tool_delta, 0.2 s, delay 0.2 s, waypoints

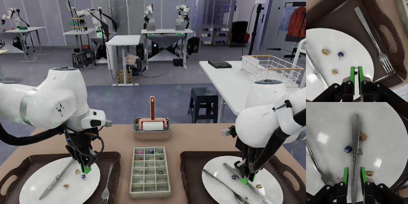R 315 528 485, 0 100 0, 91 0 42, 28. L -231 488 497, 0 100 0, 87 0 -49, 11. Camera 572, 0 44 90, 100 1 0

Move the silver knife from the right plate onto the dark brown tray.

R502501514500500500499 L579558500500499474490
